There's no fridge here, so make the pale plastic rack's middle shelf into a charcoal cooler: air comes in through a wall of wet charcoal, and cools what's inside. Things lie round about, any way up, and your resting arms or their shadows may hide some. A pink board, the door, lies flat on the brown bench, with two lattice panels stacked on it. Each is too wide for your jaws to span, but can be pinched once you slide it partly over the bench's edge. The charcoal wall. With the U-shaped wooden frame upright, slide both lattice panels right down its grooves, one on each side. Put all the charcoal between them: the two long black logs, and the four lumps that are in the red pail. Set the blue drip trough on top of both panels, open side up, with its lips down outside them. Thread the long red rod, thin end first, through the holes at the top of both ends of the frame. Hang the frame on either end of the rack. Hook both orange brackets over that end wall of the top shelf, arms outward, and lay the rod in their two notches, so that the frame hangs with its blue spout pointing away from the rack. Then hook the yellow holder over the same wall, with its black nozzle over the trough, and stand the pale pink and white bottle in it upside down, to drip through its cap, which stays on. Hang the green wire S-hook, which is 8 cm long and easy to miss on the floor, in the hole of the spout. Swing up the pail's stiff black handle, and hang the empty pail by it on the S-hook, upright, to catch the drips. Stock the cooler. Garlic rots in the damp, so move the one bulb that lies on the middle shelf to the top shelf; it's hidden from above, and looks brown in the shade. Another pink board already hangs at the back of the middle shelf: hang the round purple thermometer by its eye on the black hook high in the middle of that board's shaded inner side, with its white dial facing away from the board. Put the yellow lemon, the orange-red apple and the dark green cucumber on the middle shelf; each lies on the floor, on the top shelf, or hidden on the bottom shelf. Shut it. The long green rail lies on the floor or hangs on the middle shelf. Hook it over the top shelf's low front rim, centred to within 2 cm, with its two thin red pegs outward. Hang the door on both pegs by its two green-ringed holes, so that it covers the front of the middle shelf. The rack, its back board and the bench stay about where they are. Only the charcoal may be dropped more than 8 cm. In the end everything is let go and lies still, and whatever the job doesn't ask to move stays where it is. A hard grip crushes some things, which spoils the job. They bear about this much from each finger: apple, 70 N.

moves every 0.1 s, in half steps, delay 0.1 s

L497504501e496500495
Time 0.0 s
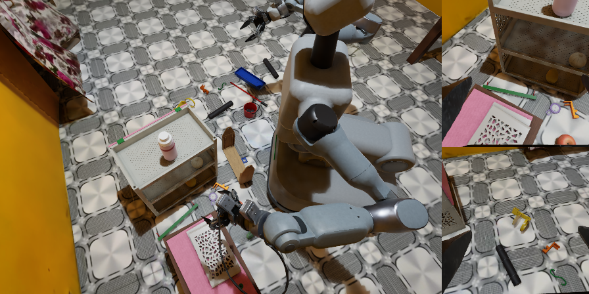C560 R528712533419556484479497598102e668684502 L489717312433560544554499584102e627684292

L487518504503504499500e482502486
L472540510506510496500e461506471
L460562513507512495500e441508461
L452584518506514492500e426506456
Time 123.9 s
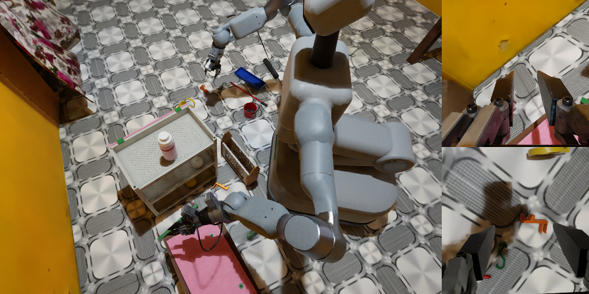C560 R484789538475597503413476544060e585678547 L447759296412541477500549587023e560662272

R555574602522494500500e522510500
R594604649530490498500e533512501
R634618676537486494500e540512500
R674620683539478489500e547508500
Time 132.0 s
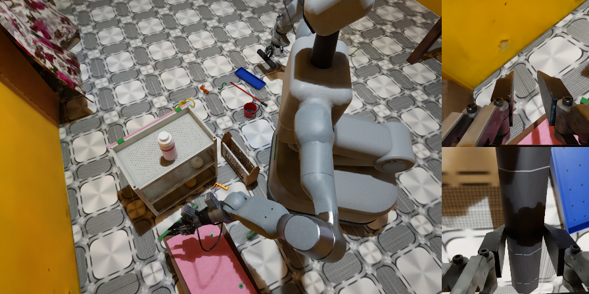C560 R572811590472596507417479447036e613659547 L447759296412541477500549587023e560662272

R317496330473466536490e489526503
R257454250463444551490e482532504
R300458297470460541490e482528504
R318418281471454544490e476524503
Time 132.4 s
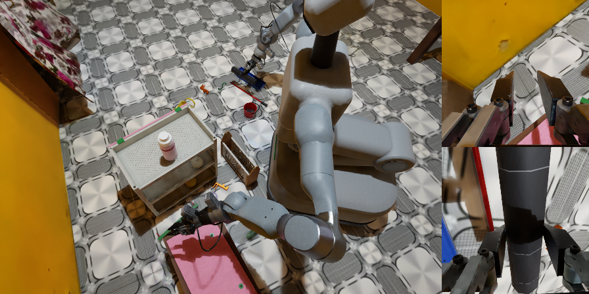C560 R532806550448582475446446436036e609665548 L447759296412541477500549587023e560662272

R307354213466428557490e464524504
R348380270471450544490e469520504
R395356283476448542490e467512503
R431312240475426553490e458508503
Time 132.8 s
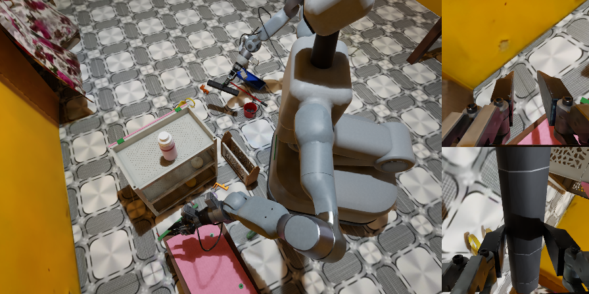C560 R506783507445559441493426433036e603669548 L447759296412541477500549587023e560662272

R443346296477446540490e462510503
R489358333484450535490e468502502
R528346321486436540490e463496501
R543326306483430543490e454496501
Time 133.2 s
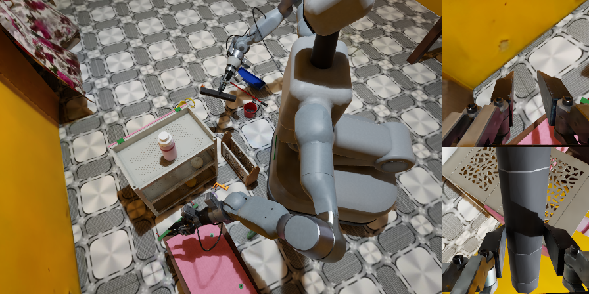C560 R502745458470531410550425457036e596669549 L447759296412541477500549587023e560662272

R553380370491448531490e466492501
R540432431495470518490e482494500
R519472472496488507490e493498501
R504492493
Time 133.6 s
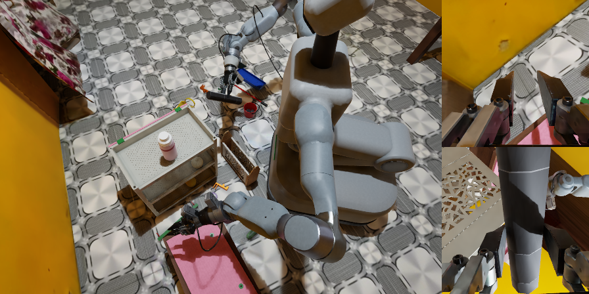C560 R507733446484525405565430470036e591669549 L447759296412541477500549587023e560662272

R502496496
R501496498
hold
hold
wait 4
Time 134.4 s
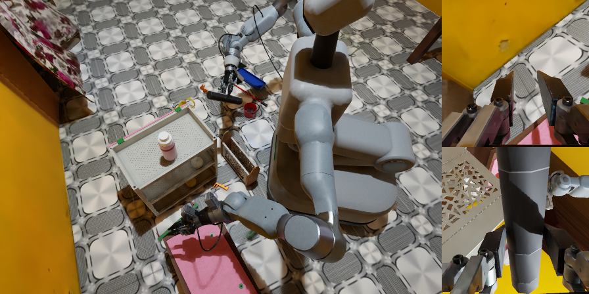C560 R508732445484525404565430471036e590669549 L447759296412541477500549587023e560662272

R504506493502496501490e491502500
R508522475506490501490e471504499
R518544451513482500490e446508495
R528566431520474501490e421512491
R540580417524464506490e399514482
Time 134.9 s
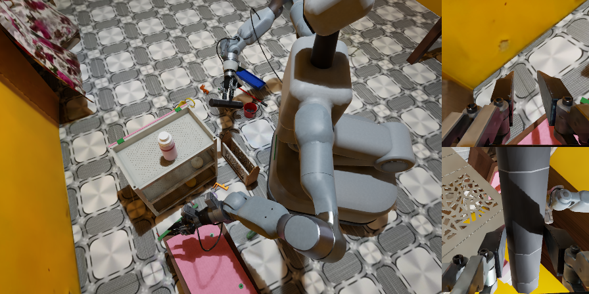C560 R512743434499536407571434474036e577671546 L447759296412541477500549587023e560662272

R553592410529456508490e380512470
R557602415534452513490e367506457
R561608425537448519490e361500442
R559610438538446526490e360492426
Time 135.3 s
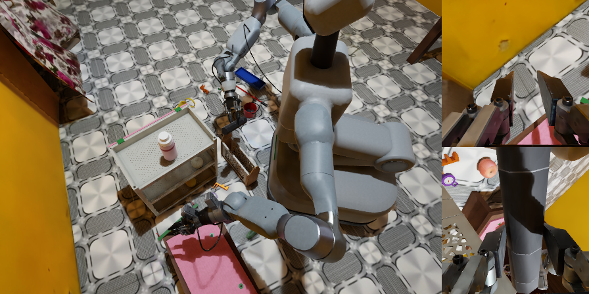C560 R522762420521556420583446484036e554672538 L447759296412541477500549587023e560662272

R552606450536444530490e364486410
R545600465536440534490e371482396
R530594477534440540490e385476387
R514582485528444541490e400472384
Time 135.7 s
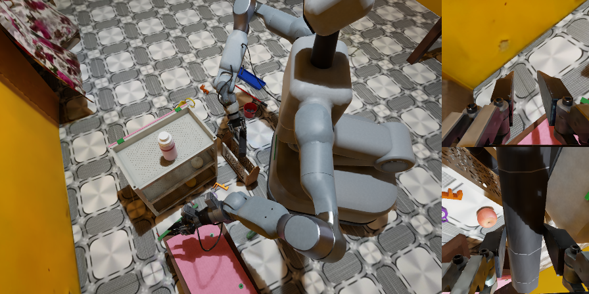C560 R530783411531581450595471512036e529669519 L447759296412541477500549587023e560662272

R505570491525446540490e418470384
R496556494519448537490e434472388
R490544493515454532490e451474399
R486534493510464528490e465478415
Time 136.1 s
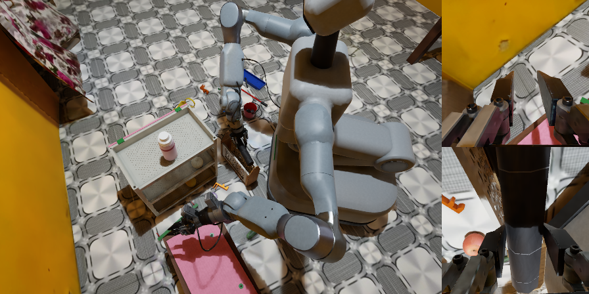C560 R529795409521594473589493544036e514663497 L447759296412541477500549587023e560662272

R485524495507474522490e478484437
R489512499504484513490e488490462
R496504500502494505490e496496487
hold
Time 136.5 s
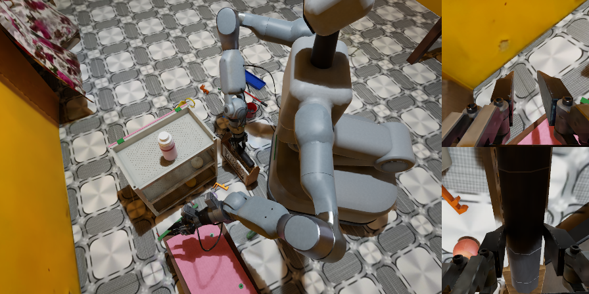C560 R527798408515597478583500555036e510661487 L447759296412541477500549587023e560662272

hold
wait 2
R498508499
R500512500
R500516500e507536522
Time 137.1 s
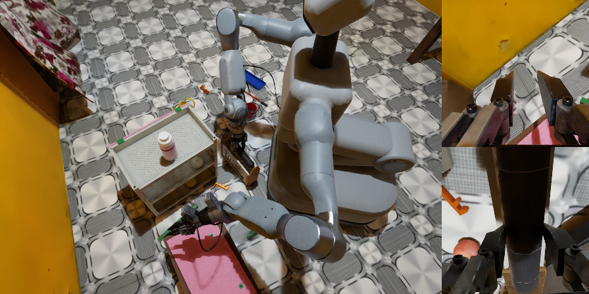C560 R527799409514597479583500555036e510662488 L447759296412541477500549587023e560662272

R498514499e510542530
R499512497
R498510495498500499490
R498508499
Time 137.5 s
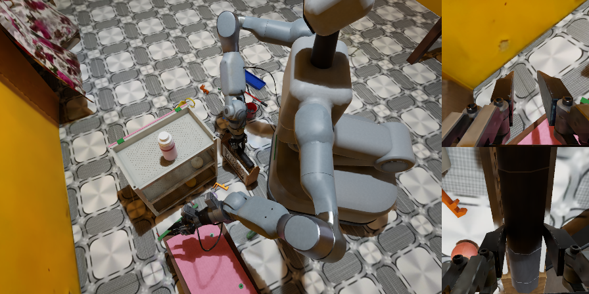C560 R527802408514597478583500556036e511668491 L447759296412541477500549587023e560662272

R499508502e510530521
R500510500e511536523
R500510496
R499510497
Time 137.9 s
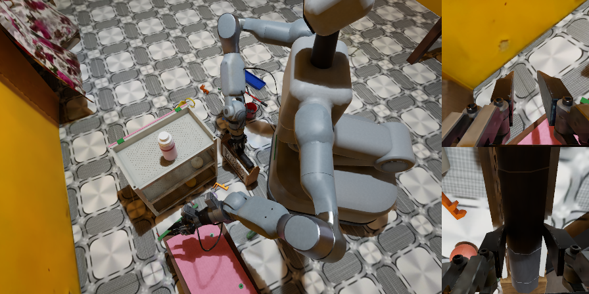C560 R527803409514597478583500556036e512671492 L447759296412541477500549587023e560662272

R497510501500498500490
R498510499
R500512500e506522510
R500512500e507524513
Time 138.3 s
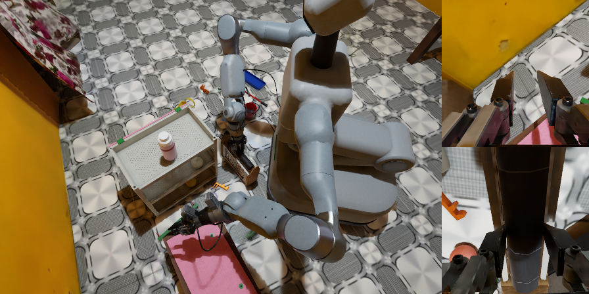C560 R527805409514597479582501558036e512673492 L447759296412541477500549587023e560662272

R500508500
R498504499
hold
hold
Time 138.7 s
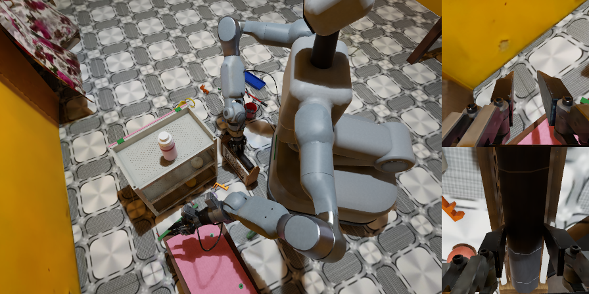C560 R527806409515597478582500557036e513675493 L447759296412541477500549587023e560662272

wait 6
R500500500498500499514
R500500500498500499512
R499500502500500500510
hold
hold
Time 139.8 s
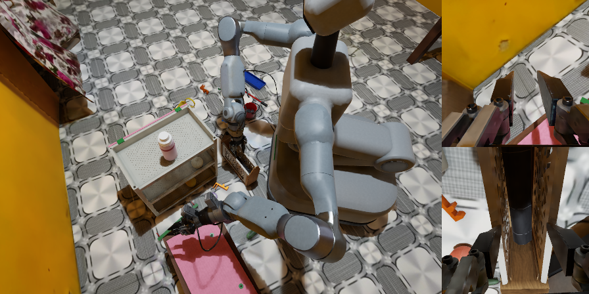C560 R527806409515596478582500557047e513675494 L447759296412541477500549587023e560662272

hold
hold
R496472507
R492444512
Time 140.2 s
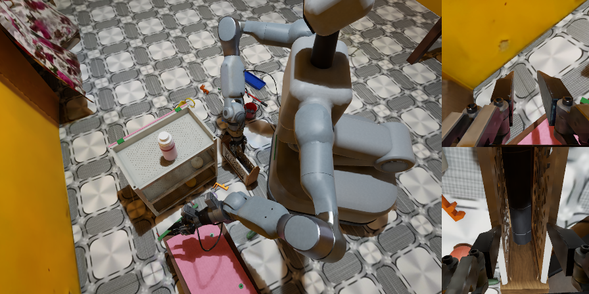C560 R527805409515596478582500557047e513673495 L447759296412541477500549587023e560662272

R488422510
R492416507
R496400503
R498388499
